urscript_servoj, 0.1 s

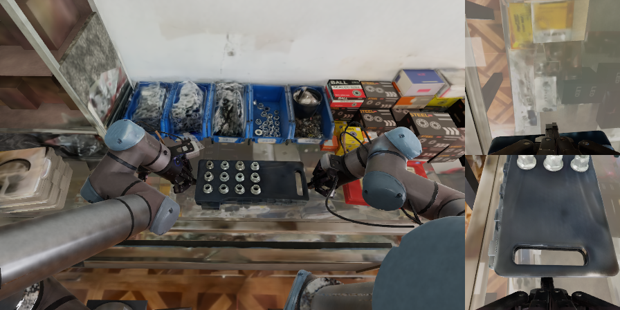R joints 61 -91 136 -126 -66 61, 406 -257 59, 7 42 -91, 100 -2 7, 0. L joints 59 -84 136 -158 -107 59, 414 126 61, 7 -40 -91, 100 -1 8, 0. Camera 77 1 759, 54 0 -84, 1 -100 1
servoj([1.0715, -1.5956, 2.3691, -2.1904, -1.1514, 1.0596]) # right
rq_move(255) # right
servoj([1.0314, -1.4683, 2.3811, -2.7638, -1.8742, 1.0289]) # left
rq_move(255) # left

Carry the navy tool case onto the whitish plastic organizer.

servoj([1.1340, -1.5958, 2.3763, -2.2179, -1.1363, 1.1173]) # right
rq_move(254) # right
servoj([1.0870, -1.4867, 2.3936, -2.7454, -1.8972, 1.0862]) # left
